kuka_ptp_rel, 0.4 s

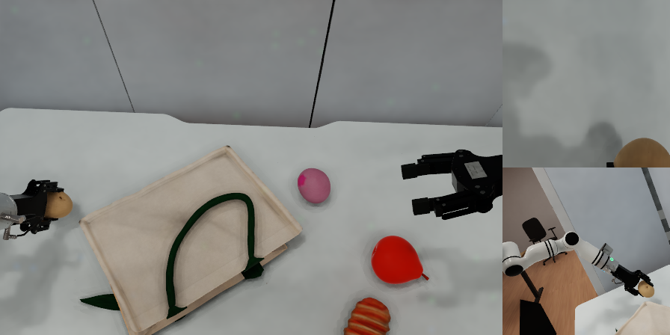R joints 66 69 -29 31 -133 -104 75, 361 -131 351, -6 95 -30, 90 -8 -42, 63. L joints -19 -91 81 50 -62 -52 -54, 456 426 72, 52 -11 -85, 83 -17 53, 48. Camera 116 51 792, 51 2 -86, 4 -100 0

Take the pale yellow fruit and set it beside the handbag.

R: GRIP(63.2)
L: PTP_REL {A1 -1.87, A2 -1.65, A3 -0.40, A4 -6.53, A5 -1.01, A6 3.36, A7 4.01}
L: GRIP(6.3)
